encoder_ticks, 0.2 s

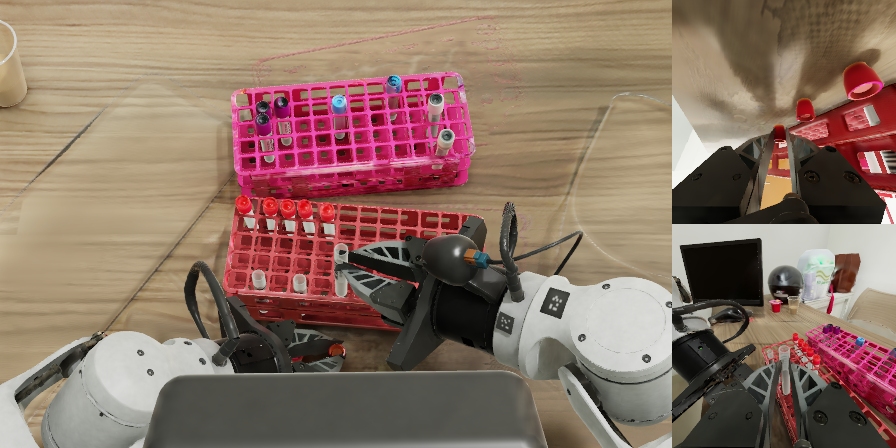R joints -109 -54 76 -126 16 24 34, 335 -3 136, 46 81 -37, 86 -50 -3, 11. L joints 97 -41 -49 -123 157 -32 11, 286 6 24, 37 -66 -65, 87 50 0, 15. Camera 6 -4 859, 45 1 -89, 0 -100 -1
810,1431,2915,616,2225,2322,2432,11,3152,1581,1489,653,3833,1686,2170,15

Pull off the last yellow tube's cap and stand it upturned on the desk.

808,1424,2899,655,2212,2286,2431,0,3142,1585,1506,666,3831,1697,2165,0
